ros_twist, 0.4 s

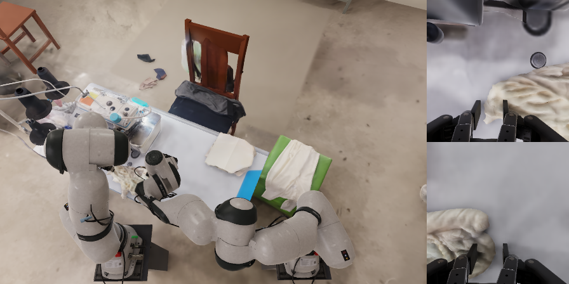R 283 246 22, 5 11 -99, -32 -94 -13, 39. L 358 526 19, 5 -17 -98, -39 -91 13, 35. Camera -145 -40 1288, 46 1 -89, -1 -100 -2

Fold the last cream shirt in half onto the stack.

right_twist: {linear: {x: 0.000, y: -0.001, z: -0.001}, angular: {x: 0.00, y: 0.00, z: 0.00}}
right_gripper: {position: 0.038}
left_twist: {linear: {x: 0.000, y: 0.000, z: 0.000}, angular: {x: 0.00, y: 0.00, z: 0.00}}
left_gripper: {position: 0.035}
